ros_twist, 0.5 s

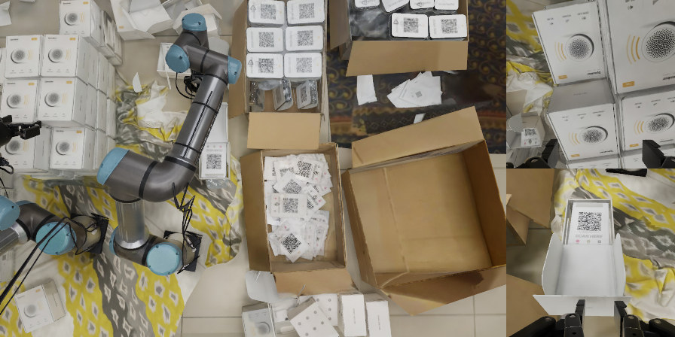R 617 -224 206, -49 -9 -87, -19 98 0, 35. L 375 263 441, 49 1 -87, 1 100 2, 88. Camera 250 -476 1529, 10 2 -100, 18 -98 0

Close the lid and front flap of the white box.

right_twist: {linear: {x: -0.024, y: -0.013, z: -0.012}, angular: {x: 0.00, y: 0.01, z: 0.00}}
right_gripper: {position: 0.035}
left_twist: {linear: {x: 0.000, y: 0.000, z: 0.000}, angular: {x: 0.00, y: 0.00, z: 0.00}}
left_gripper: {position: 0.088}
